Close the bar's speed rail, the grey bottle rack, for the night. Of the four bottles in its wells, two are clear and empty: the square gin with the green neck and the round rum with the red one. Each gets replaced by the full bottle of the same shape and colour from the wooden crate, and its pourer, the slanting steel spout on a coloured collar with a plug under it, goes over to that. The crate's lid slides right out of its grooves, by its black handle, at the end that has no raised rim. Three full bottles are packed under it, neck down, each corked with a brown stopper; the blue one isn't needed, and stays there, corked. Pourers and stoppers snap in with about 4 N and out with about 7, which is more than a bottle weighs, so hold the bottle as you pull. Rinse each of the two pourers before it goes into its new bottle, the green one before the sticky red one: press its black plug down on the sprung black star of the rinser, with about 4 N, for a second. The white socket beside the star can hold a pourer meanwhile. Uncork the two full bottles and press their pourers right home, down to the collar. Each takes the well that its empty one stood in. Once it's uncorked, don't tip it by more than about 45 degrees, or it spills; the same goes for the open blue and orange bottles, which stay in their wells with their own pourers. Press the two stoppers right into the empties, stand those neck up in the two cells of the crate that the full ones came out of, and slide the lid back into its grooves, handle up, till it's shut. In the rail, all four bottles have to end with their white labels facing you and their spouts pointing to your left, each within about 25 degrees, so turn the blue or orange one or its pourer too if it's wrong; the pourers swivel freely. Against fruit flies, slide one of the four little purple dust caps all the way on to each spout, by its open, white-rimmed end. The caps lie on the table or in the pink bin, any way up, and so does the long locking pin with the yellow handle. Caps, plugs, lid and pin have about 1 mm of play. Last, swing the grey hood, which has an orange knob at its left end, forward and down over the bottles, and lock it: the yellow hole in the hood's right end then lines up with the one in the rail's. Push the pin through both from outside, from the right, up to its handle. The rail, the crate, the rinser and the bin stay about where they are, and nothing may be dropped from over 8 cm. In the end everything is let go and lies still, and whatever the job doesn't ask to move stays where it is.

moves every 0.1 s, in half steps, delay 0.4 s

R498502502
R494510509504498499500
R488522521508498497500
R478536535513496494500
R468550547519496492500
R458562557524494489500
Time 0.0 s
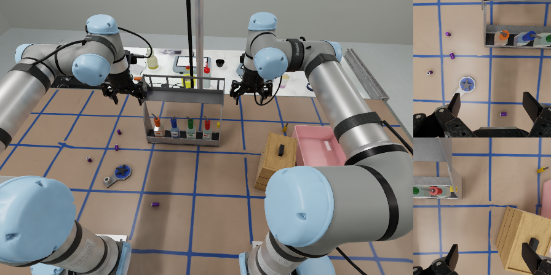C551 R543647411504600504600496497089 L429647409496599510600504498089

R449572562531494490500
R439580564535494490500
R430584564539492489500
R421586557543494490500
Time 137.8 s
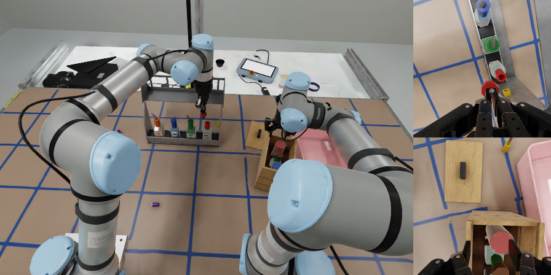C551 R582687403505600507596497473058 L500671427499600500532500595007

R506500499
hold
hold
hold
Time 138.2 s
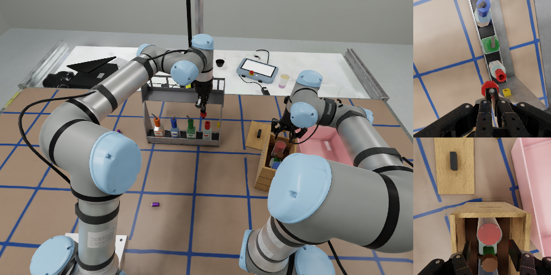C551 R586687400500600500595500469058 L500671427499600500532500595007

hold
hold
hold
hold
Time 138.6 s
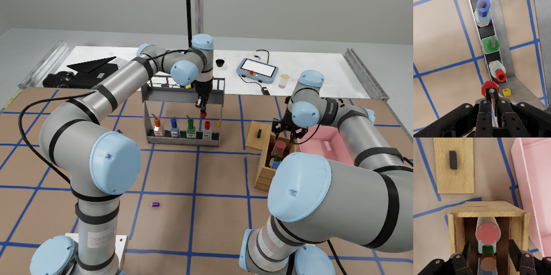C551 R587687399499600500595501469058 L500671427499600500532500595007

hold
L490502502
L464506505500498500493
L425514510500494500493
L376526513500492500493
L329538511500488498493
L287550501500486498493
L251562485500484498493
L301552482500488500493
L286560462500488500493
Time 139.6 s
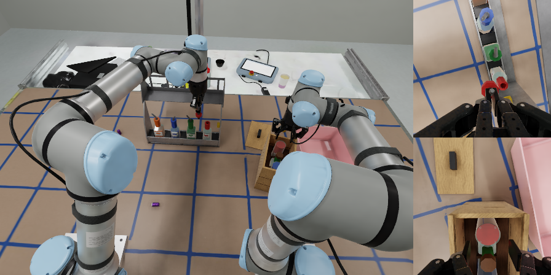C551 R587687400499600500595501469058 L492673428499600500530500595007

L275570440500486500493
L254584413500484500493
L303568425500486500493
L305576404500486500493
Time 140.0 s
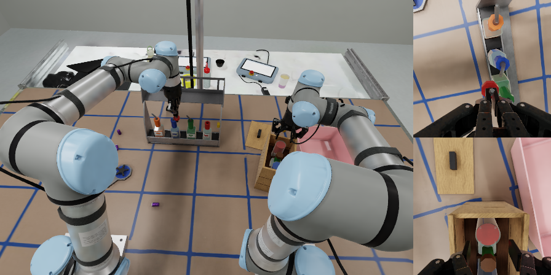C551 R587687400499600500595501469058 L466679427500600500525500597007

L312582384498484500493
L312592364498484498493
L321598348498484498493
L343596346500484498493
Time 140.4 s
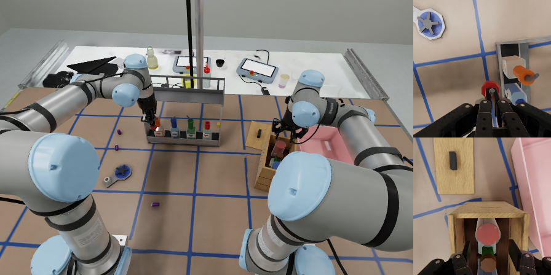C551 R587687400499600500595501469058 L439687419500600500519500598007

L373588355500486500493
L404574375500488500493
L434556406500492500493
L460536438
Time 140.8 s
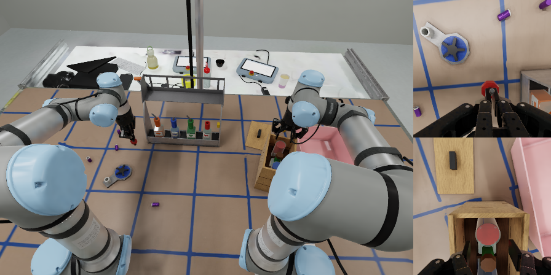C551 R587687400499600500595501469058 L420696407500600499513501599007

L477522466
L488512482
L495506493
L495504497
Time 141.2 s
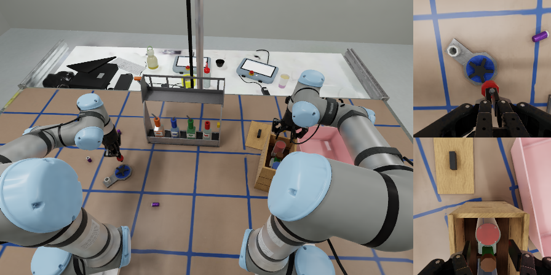C551 R587687400499600500595501469058 L404707389501600499507501600007

hold
hold
hold
hold
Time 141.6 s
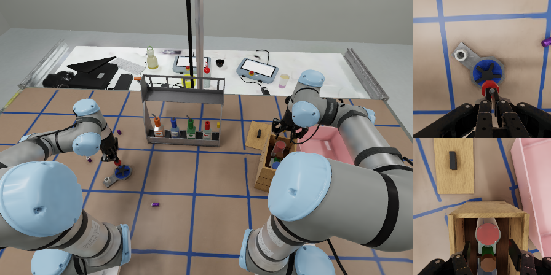C551 R587687400499600500595501469058 L402709386501600499507501600007

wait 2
R500510500 L502510500
R500522500 L502522500
R500524500 L502526500
R500532502 L502534500
R500536502 L502540500
R500532502 L502534500
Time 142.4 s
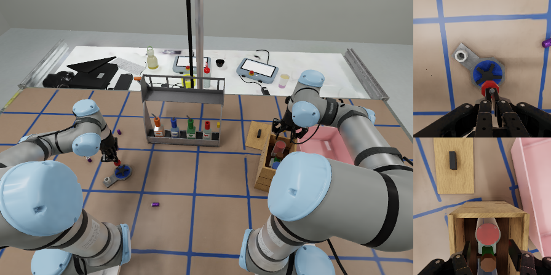C551 R587687400499600500595501469058 L402709386501600499507501600007

R500536500 L502536500
R500540500 L502538500
R500544500 L502536498
R500548500 L502536498
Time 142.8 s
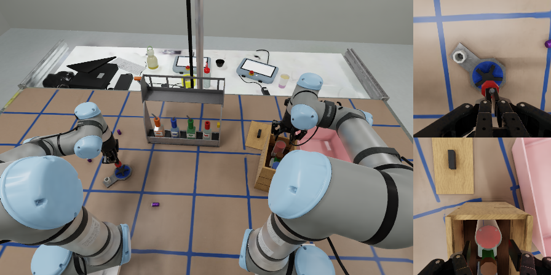C551 R587690400499600500595501469058 L402713386501600499507501600007

R500540500 L502530498
R500532500 L500524500
R500524500 L500518500
R500516500 L500512500
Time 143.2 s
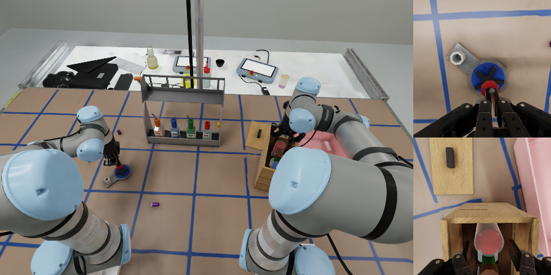C551 R587695400499600500595501469058 L402717386501600499507501600007

R500512500 L502510500
R500508500 L502508500
R500506500500500500460 L502506498
R500506500500500500460 L502504498
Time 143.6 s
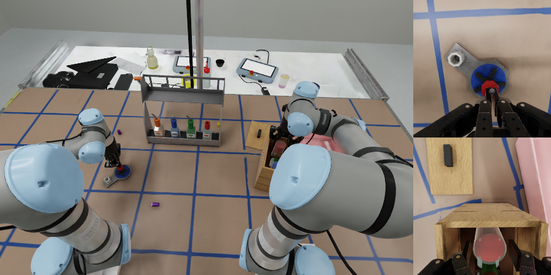C551 R587698400499600500595501469058 L402720386501600499507501600007

R500504500500500500460
R500504500
R500490500500500500460
R500478500500500500460
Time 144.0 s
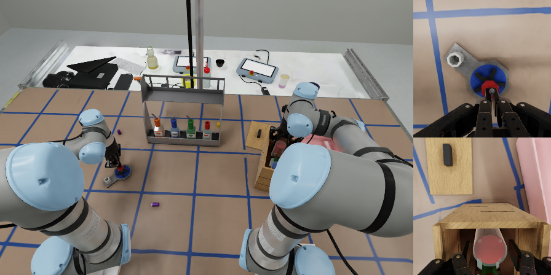C551 R587699400499600500595501469058 L402721386500600499507501600007

R500478500500500500460
R500466500
R500458502
R500462502
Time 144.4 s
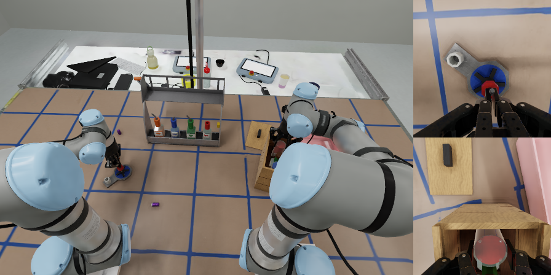C551 R587699400499600500595501469047 L402721386500600499507501600007

R500458502
R500456502
R500462502
R500458502
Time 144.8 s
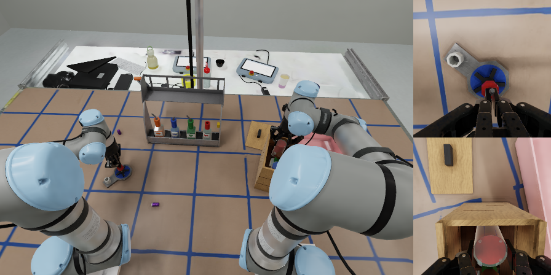C551 R587697399499600500595501469047 L402721386500600499507501600007

R500456502
R500462502
R500460502 L502490498
R500460502 L502478498
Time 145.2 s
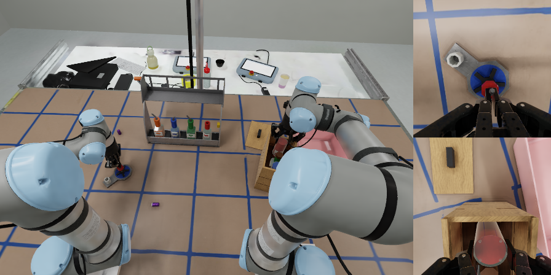C551 R587693399499600500595501469047 L402721386500600499507501600007

R500462502 L502472498
R500458502 L497464496
R500456500 L493460493
R500460500 L493464493
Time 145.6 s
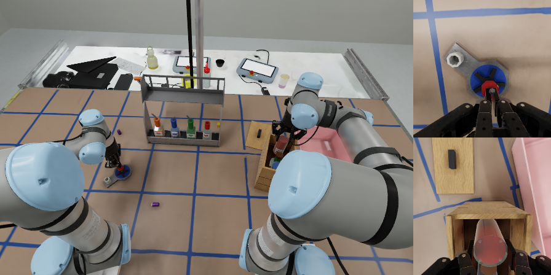C551 R587689399499600500595501469047 L402721386500600499507501600007

R500458500 L485472486
R500458500 L478482480
R500460502 L478490478
R500458502 L474496470
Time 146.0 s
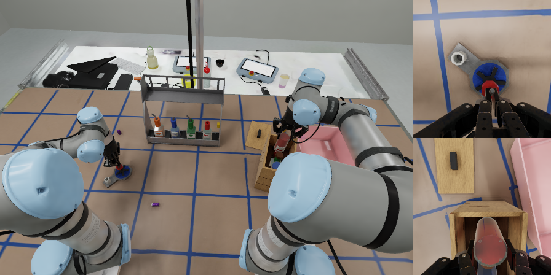C551 R587685400499600500595501469047 L402717385501600499507501600007

R500456502 L472500469
R500460502 L472500471
R500458500 L472502469
R500456500 L469502467
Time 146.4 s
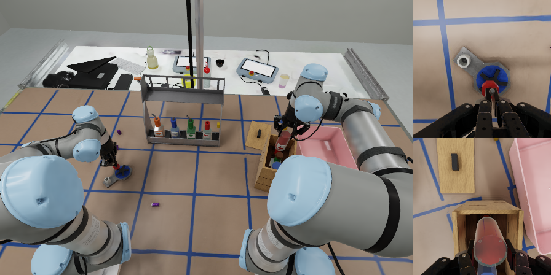C551 R587681399499600500595501469047 L399714383501600499507501600007

R500460500 L472502471
R500458500 L472502469
R500456500 L471502467
R500460500 L472502471
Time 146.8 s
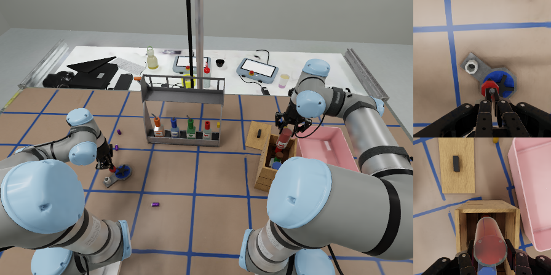C551 R587677400499600500595501469047 L396714380501600499507501600007

R500456500 L474510470
R500454500 L474518472
R500460500 L482518479
R500458500 L487526486
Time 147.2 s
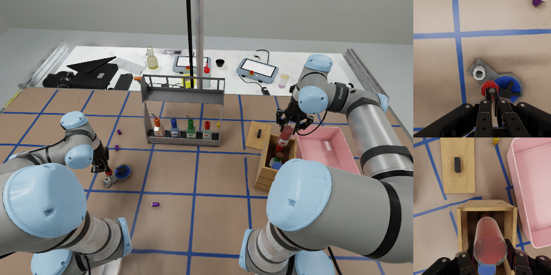C551 R587672400499600500595501469047 L392714376501600499507501600007

R500458500 L492532491
R500460500 L495534495
R500456500 L498530498
R500452500 L500524498
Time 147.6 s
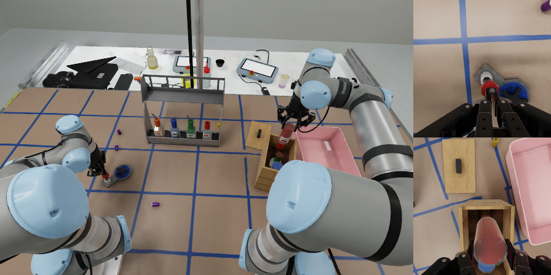C551 R587668400499600500595501469047 L390716373501600499507501600007

R500460500 L500516500
R500458500 L500512500
R500456500 L500508500
R500462500 L500506500
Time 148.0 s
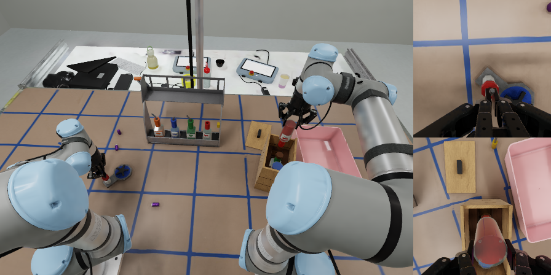C551 R587664400499600500595501469047 L389720372501600499507501600007

R498458500 L502506500
R498454500 L502504498
R498462500 L502504498
R498458500 L502502500500498500519
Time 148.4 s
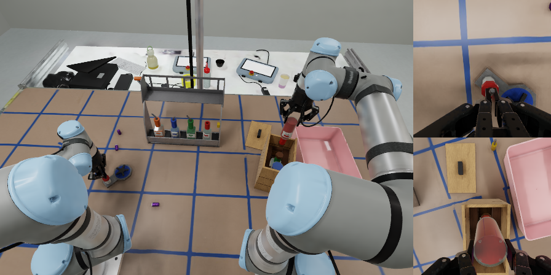C551 R587660400499600500595501469047 L389721372501600499507501600007

R498456500 L500500500500498500519
R500462498 L500500500500500500519
R500460498 L500500500500500500519
R500462498 L500500500500500500513
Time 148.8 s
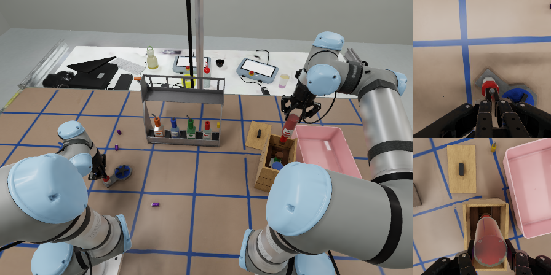C551 R587656400499600500595501469047 L389722372501600499507501600007

R500462498
R500470500 L500492500
R500478500 L500486500
R500484500 L500480500
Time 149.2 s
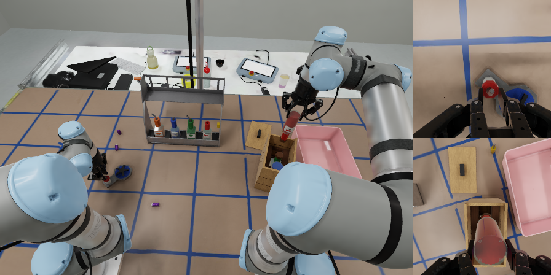C551 R587652400499600500595501469047 L389722372501600499506501600026

R500490500 L498476502
R500492498 L498476502
R500494498 L498478502
R500494498 L498480502
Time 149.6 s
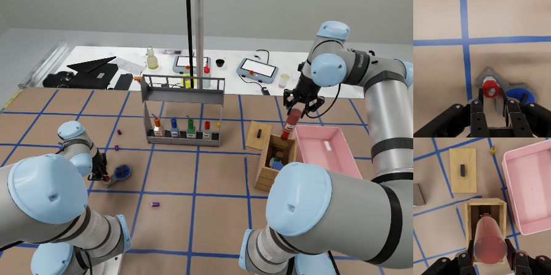C551 R587649400499600500595501469047 L389721372501600499506501600026

R500496500 L498480502
L498482502
L498482502
L498484502
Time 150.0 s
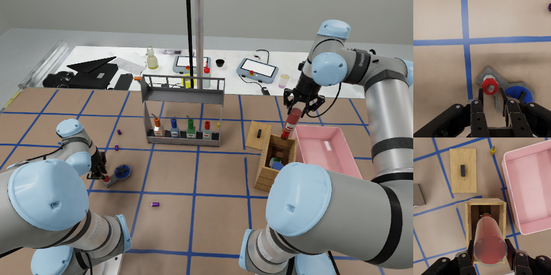C551 R587648400499600500595501469047 L389719372501600499506501600026

L498486500
L498488500
L498488500
L498488502
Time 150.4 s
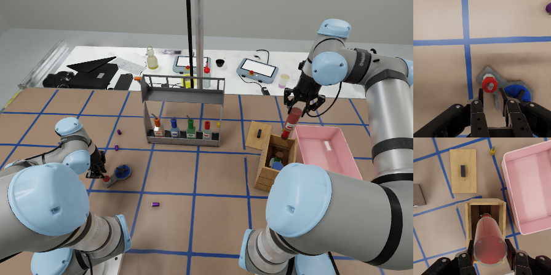C551 R587647400499600500595501469047 L389717372501600499506501600026

L498488502
L498488502
L498488502
L498490502
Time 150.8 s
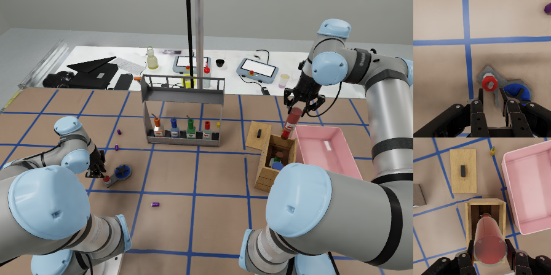C551 R587647400499600500595501469047 L389716372501600499506501600026

L498490502
L500490502
L500488502
L500490502
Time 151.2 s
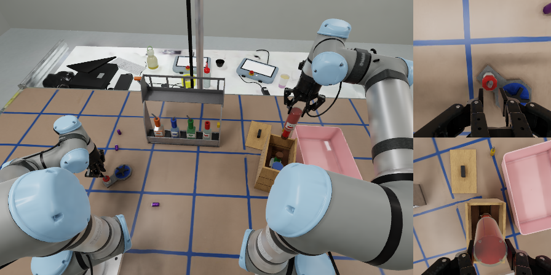C551 R587647400500600500595501469047 L389715372501600499506501600026

L498492502
L498494500
L498496500
hold
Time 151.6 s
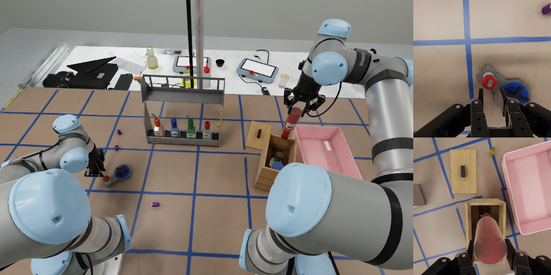C551 R587647400499600500595501469047 L389714372501600499506501600026

hold
R490504502502502502490
R464512513505508507490
R422526527513514518490
R371536540520522531490
R320544550527530546490
R275546550529536560490
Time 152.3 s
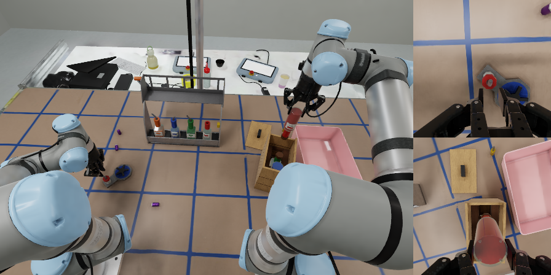C551 R587647400499600500595501469047 L389713372501600499506501600026

R237542541528540572490
R289528527521530559490
R272518510516528566490
R262506487510526573490
